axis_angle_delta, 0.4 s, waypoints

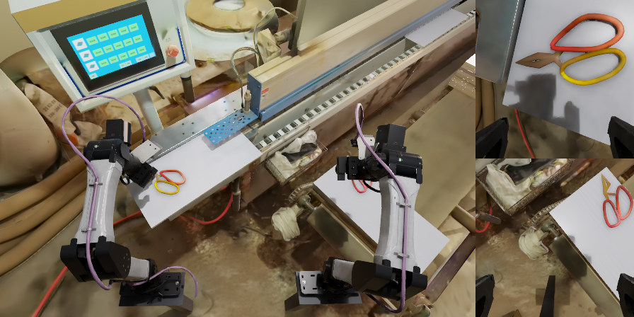R 277 -348 424, 48 0 -88, -2 -100 -1, 90. L 302 317 380, 33 -2 -94, -57 -80 -18, 73. Camera -137 14 1123, 55 -1 -84, -1 -100 0

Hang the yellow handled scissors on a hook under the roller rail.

left position: 0.7 -1.8 -2.7; rotation: 0.38 0.25 -0.89 27.0; gripper: 6.3
